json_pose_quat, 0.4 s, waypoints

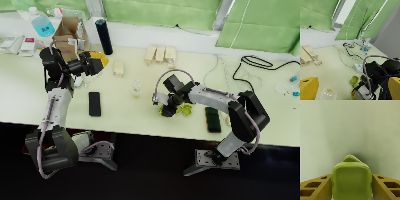R 225 -41 50, 4 36 -93, 99 -15 -1, 41. L 297 233 334, 49 -87 0, -74 -42 52, 79. Camera -161 25 852, 48 1 -88, 7 -100 2
{"right": {"position": [0.225, -0.041, 0.050], "rotation": [0.126, -0.745, -0.640, -0.135], "gripper": 0.041}, "left": {"position": [0.297, 0.233, 0.334], "rotation": [0.507, 0.685, -0.178, 0.492], "gripper": 0.079}}

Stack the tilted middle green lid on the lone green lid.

{"right": {"position": [0.225, -0.041, 0.049], "rotation": [0.125, -0.744, -0.643, -0.132], "gripper": 0.075}, "left": {"position": [0.296, 0.233, 0.335], "rotation": [0.502, 0.691, -0.178, 0.489], "gripper": 0.078}}
